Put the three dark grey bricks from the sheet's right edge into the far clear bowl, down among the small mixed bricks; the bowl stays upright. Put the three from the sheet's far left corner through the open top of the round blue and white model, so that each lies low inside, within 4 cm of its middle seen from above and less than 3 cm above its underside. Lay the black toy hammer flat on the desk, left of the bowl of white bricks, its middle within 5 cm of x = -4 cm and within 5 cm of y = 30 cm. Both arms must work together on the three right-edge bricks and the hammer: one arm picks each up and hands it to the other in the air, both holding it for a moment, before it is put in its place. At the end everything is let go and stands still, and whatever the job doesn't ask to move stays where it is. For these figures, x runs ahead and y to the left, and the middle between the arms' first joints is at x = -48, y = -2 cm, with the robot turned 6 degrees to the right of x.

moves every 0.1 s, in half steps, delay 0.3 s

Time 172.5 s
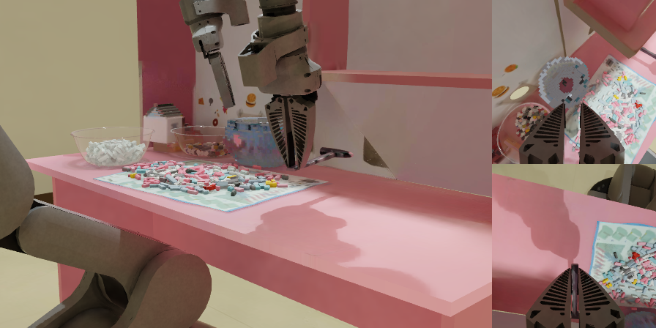C511 R525549500514598517418501558012e499431415 L495533585526596495489498401034e401416584

R455490550497468501490e514496545 L485486488504542501500
R455492550498468499490e513500542 L484490484504542501500
R449498544497470501490 L480492485504540501500
R450494546497470501490 L479492487504540501500
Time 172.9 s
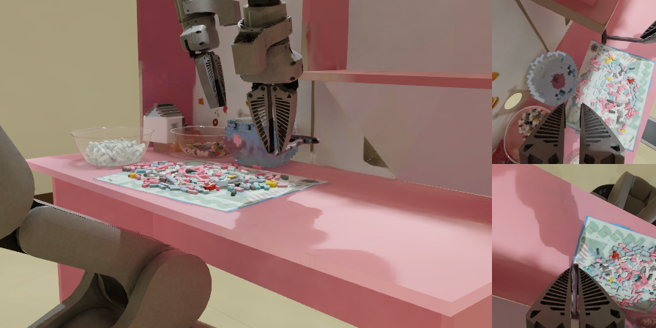C511 R517545512510598519408501540012e502426424 L489532583521597491461500408034e400412584

R453492550498470499490 L480492489504540501500
R453492550498470499490 L481492487504542501500
R453492551500470500490 L487494483504542501500
R455492552500470500490e505502553 L494494479504540501500
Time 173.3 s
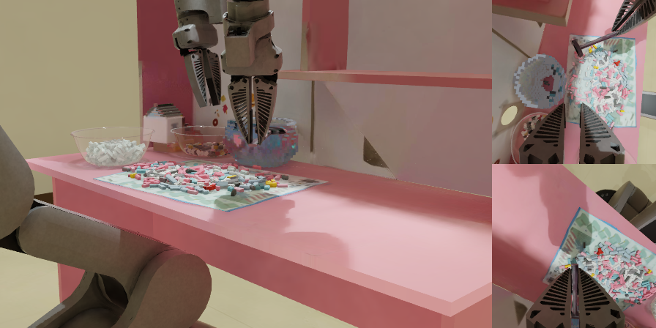C511 R508543522506598520402501521012e504425434 L485532580517598488437501423034e398408583

R456492548498472499490 L500496475503540503500e510506495
R459498539498476499490 L502498475503536503500e512508496
R469498528498480499490 L501504479501524503500
R475498523498484499490 L500504483501520503500
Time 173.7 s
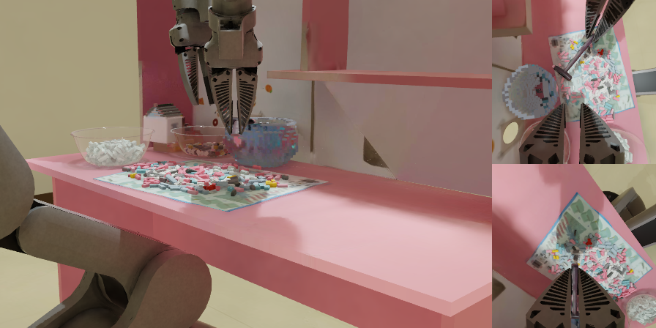C511 R499540533502598522400502501012e505423444 L482530577511598486417502444034e399406582

R480498523498486499490 L499504489502520501500
R482498521500488500490 L499504489502518501500
R486498516500490500490 L499504491501514503500
R489498513500492500490 L499504491501512503500
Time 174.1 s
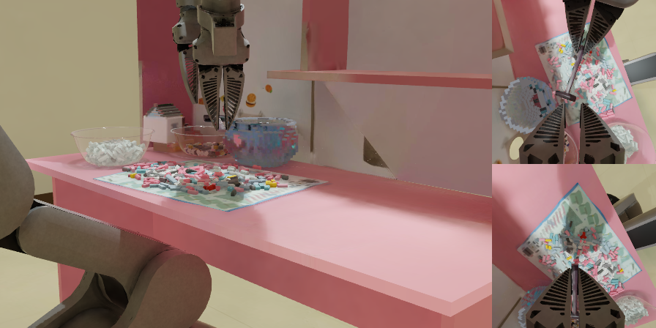C511 R492539539499598521401502488012e505422451 L483530574508599486409501459034e400407581

R492498512500494500490 L500506494502510501500
R492500510500494500490 L498504495502510501500
R493500508498494499490e501512511 L498504493501510503500
R493500508498494499490 L498504493501512503500e513494486
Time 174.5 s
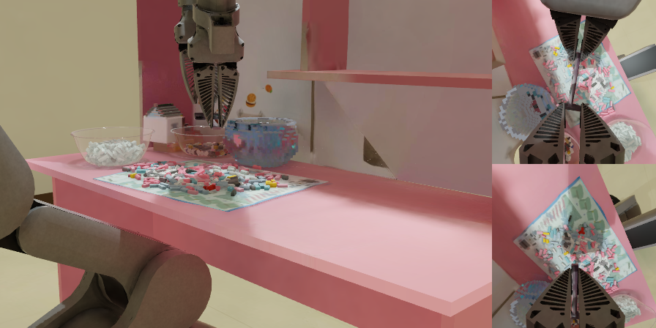C511 R490538542498598521402502483012e504422454 L483530572506599486405501468034e402407580

R494502506 L500504494502512501500e512494483
R494502504500496500490 L504498493503510499500
R497500503 L504496495
hold
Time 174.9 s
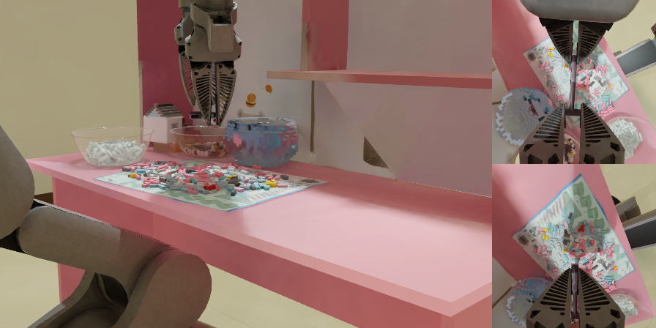C511 R488538544498598521402502479012e504423456 L482531571504599486403500475034e403407578

hold
hold
hold
hold
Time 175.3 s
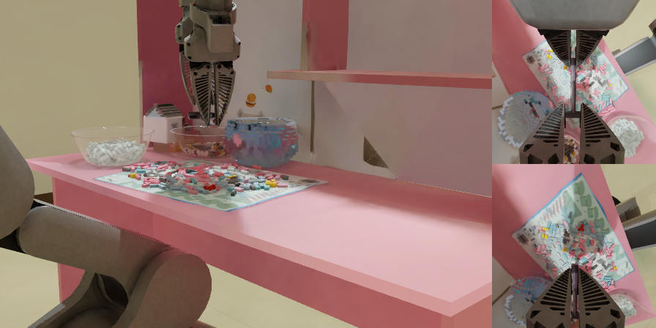C511 R488538544497598521402502478012e504423457 L482530570504599486402501478034e404406577

hold
hold
L500514500500500500493
L499524497500500500493
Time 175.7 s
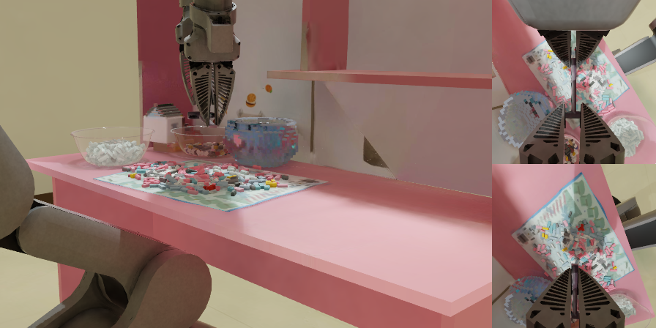C511 R488538544497598521402502478012e504423457 L482530570504599487402501478034e404406577

L498528495
L496524494
L497522497
L496518499
L496516499
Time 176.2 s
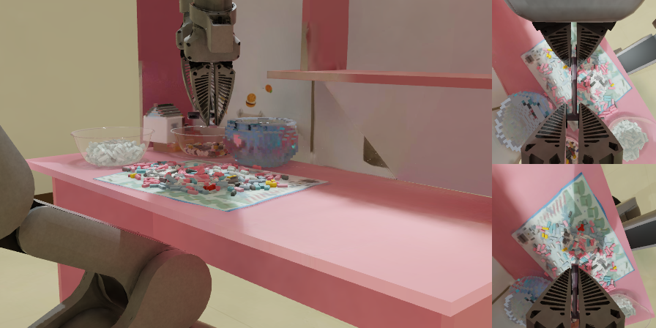C511 R488538544497598521402502478012e504423457 L483533570504599487402501479026e405408577

L498516499
L496516499
L496512499499498502491
L497510501499498502491
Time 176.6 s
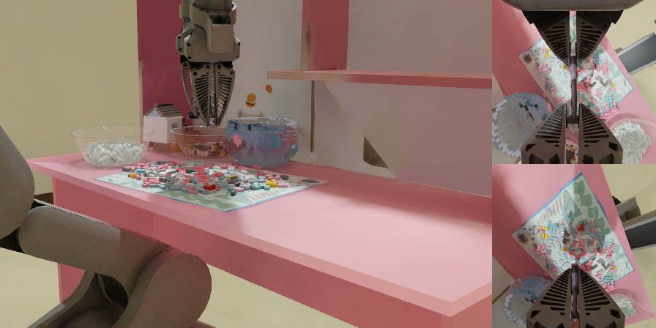C511 R488538544497598521402502478012e504423457 L483536569504599487402501479026e405409577

L497508501500498500491
L496506499e504496493
L497504501500500500495e505494491
hold
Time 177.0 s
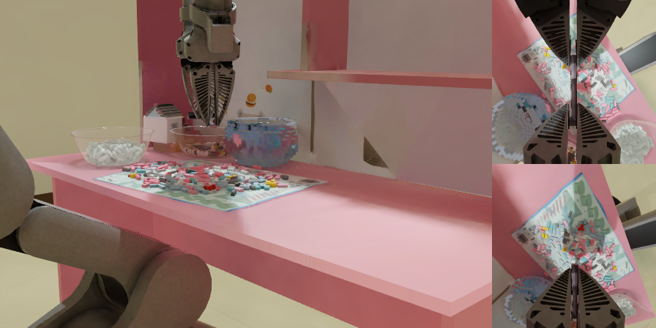C511 R488538544497598521402502478012e504423457 L483538569504599487402501479015e406410577

L499500502500500500495
hold
L500500500500498500488
L500498500
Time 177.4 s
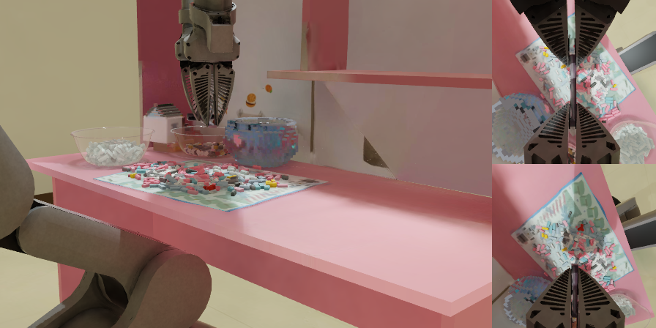C511 R488538544497598521402502478012e504423457 L482539569504599487402501479013e406409576

hold
hold
hold
hold
